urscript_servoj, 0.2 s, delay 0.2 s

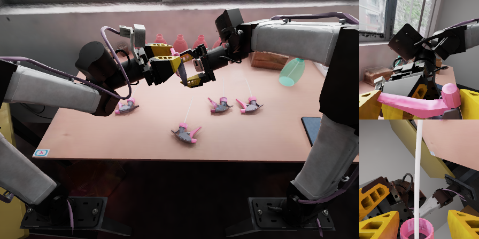R joints 22 109 87 -36 -66 65, 338 -8 217, -16 93 -34, -47 -37 -80, 47. L joints -27 97 43 72 44 -25, 331 14 281, 30 -93 22, -94 -26 22, 71. Camera -80 -6 558, 59 0 -81, 0 -100 0
servoj([0.3874, 1.9057, 1.5115, -0.6370, -1.1585, 1.1295]) # right
rq_move(127) # right
servoj([-0.4643, 1.7002, 0.7499, 1.2503, 0.7641, -0.4390]) # left
rq_move(63) # left

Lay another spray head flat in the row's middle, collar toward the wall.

servoj([0.3938, 1.8646, 1.4796, -0.5870, -1.1535, 1.1489]) # right
rq_move(129) # right
rq_move(174) # left
